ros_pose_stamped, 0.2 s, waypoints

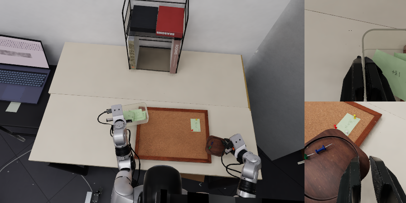R 290 -304 121, 68 44 -59, 56 -83 3, 14. L 402 230 104, 75 21 -63, 27 -96 -1, 2. Camera -21 45 1098, 46 1 -89, 6 -100 2
right_pose: {position: {x: 0.2903, y: -0.3042, z: 0.1213}, orientation: {x: -0.849, y: -0.269, z: -0.439, w: 0.119}}
right_gripper: {position: 0.0136}
left_pose: {position: {x: 0.4020, y: 0.2298, z: 0.1038}, orientation: {x: -0.894, y: -0.121, z: -0.426, w: 0.062}}
left_gripper: {position: 0.0019}

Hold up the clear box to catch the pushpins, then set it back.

right_pose: {position: {x: 0.3047, y: -0.2772, z: 0.1309}, orientation: {x: -0.842, y: -0.290, z: -0.438, w: 0.123}}
right_gripper: {position: 0.0000}
left_pose: {position: {x: 0.4085, y: 0.2117, z: 0.1052}, orientation: {x: -0.900, y: -0.081, z: -0.427, w: 0.039}}
left_gripper: {position: 0.0000}
